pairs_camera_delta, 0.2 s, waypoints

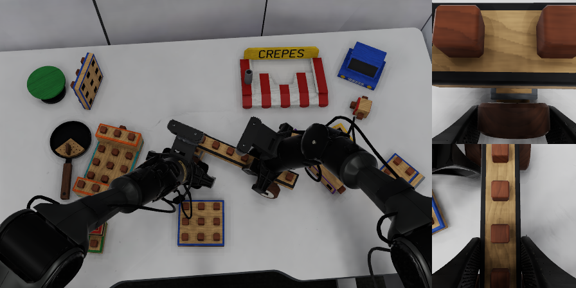R 72 35 910, -47 15 87, 43 -82 38, 31. L -56 45 979, 20 -6 98, 91 38 -17, 51. Camera 940, 0 -40 -92

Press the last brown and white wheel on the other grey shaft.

R: position x=-8 y=+3 z=+10 rotation rx=+0.5 ry=-0.1 rz=-0.3 grip=-31 | L: position x=+0 y=+0 z=+0 grip=-41
